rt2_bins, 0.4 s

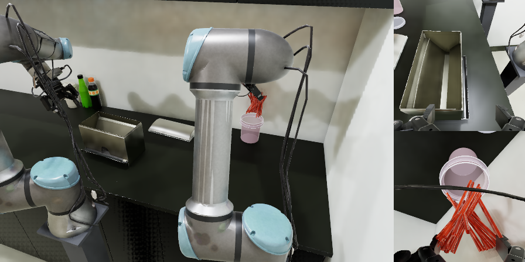R 685 -190 234, 36 -55 -76, 84 55 0, 80. L 328 524 216, -6 -57 -82, -99 11 0, 87. Camera -422 -276 744, 79 27 -54, 31 -95 -1

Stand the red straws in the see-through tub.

0 128 129 109 128 128 128 138 128 128 128 128 128 128 0
